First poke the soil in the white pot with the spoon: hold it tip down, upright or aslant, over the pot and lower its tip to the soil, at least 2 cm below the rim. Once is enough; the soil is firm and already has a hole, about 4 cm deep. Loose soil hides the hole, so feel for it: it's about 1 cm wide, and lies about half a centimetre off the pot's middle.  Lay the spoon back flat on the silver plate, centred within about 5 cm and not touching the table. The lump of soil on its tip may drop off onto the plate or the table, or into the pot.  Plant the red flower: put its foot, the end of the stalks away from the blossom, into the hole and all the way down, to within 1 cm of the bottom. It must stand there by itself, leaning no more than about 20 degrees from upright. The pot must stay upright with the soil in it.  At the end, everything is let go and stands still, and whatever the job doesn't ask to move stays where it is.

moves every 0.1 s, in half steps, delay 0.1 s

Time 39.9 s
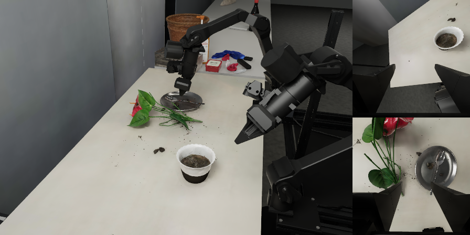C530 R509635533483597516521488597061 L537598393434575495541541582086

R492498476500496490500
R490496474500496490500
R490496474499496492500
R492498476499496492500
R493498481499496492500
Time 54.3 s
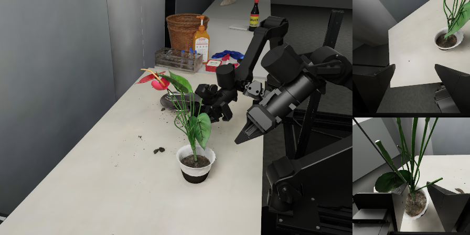C530 R513626449431530434446540574035 L537598393434575495541541582086

R500510502
R500512500500498500490
R500510500
R502512500
R502512500
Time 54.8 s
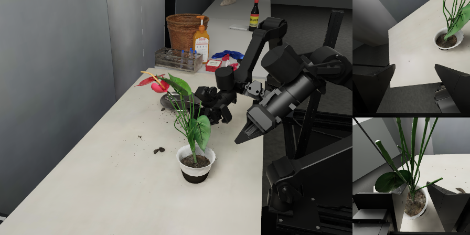C530 R513628449431530434446540574035 L537598393434575495541541582086

R500508500
R500508500
R500508500
R500506500
R500510500
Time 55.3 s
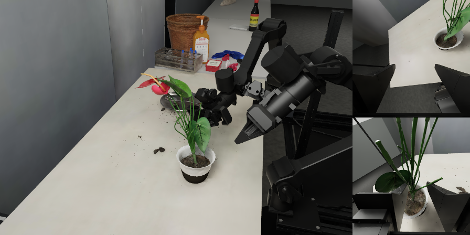C530 R513630448431530434446540574035 L537598393434575495541541582086

R500510500
R500506500
R502508500
R502512500
R500510500
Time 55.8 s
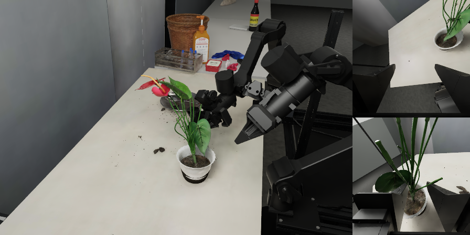C530 R513632448431529433445540574035 L537598393434575495541541582086

R500510500
R500510500
R500512500
R500510500
R500510498
